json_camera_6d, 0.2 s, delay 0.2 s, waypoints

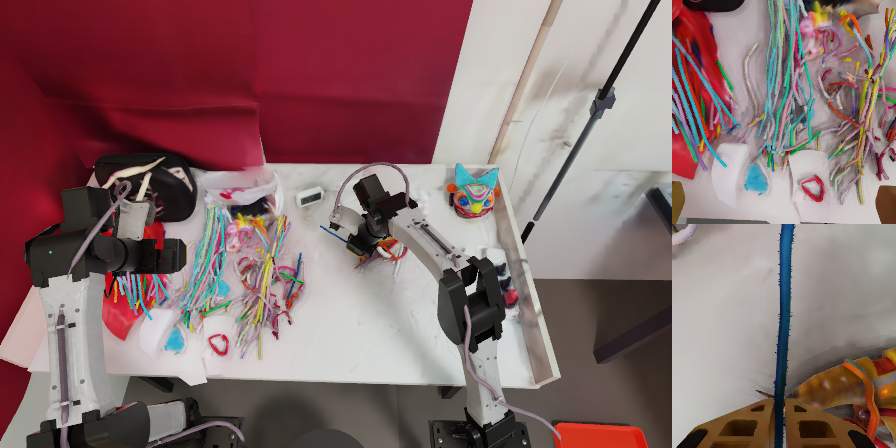R 47 54 1026, -35 36 87, 45 -75 49, 3. L -357 61 782, 4 9 100, 100 -2 -4, 94. Camera 981, -2 -56 -83
{"right": {"position": [0.047, 0.054, 1.026], "rotation": [-0.824, -0.558, -0.097, 0.449, -0.747, 0.490], "gripper": 0.003}, "left": {"position": [-0.357, 0.061, 0.782], "rotation": [-0.017, -0.996, 0.086, 0.999, -0.020, -0.039], "gripper": 0.094}}

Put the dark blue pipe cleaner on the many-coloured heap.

{"right": {"position": [-0.010, 0.042, 0.997], "rotation": [-0.858, -0.484, -0.173, 0.381, -0.825, 0.418], "gripper": 0.000}, "left": {"position": [-0.357, 0.061, 0.782], "rotation": [-0.017, -0.996, 0.085, 0.999, -0.020, -0.039], "gripper": 0.094}}
